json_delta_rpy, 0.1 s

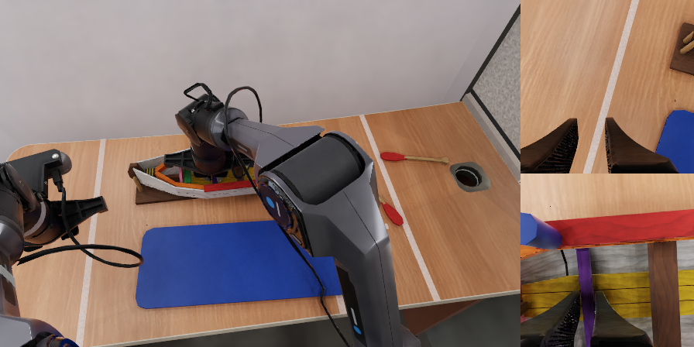R 394 49 31, 21 0 -98, -11 -99 -2, 12. L 254 290 122, 30 16 -94, 32 -95 -6, 23. Camera -31 6 646, 56 -7 -83, -12 -99 0

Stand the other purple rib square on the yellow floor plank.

{}
